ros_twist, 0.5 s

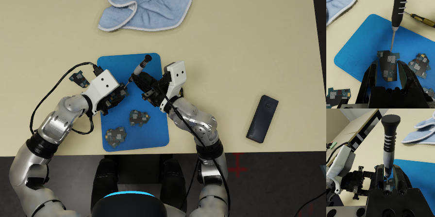R 370 -3 154, 68 67 -28, 51 -71 -48, 14. L 346 54 65, 42 -62 -67, -82 -57 2, 35. Camera 154 -1 855, 18 -9 -98, -2 -100 9

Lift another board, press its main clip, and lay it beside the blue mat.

right_twist: {linear: {x: 0.000, y: 0.000, z: 0.000}, angular: {x: 0.00, y: 0.00, z: 0.00}}
right_gripper: {position: 0.000}
left_twist: {linear: {x: 0.000, y: 0.000, z: -0.001}, angular: {x: 0.00, y: 0.00, z: 0.00}}
left_gripper: {position: 0.019}
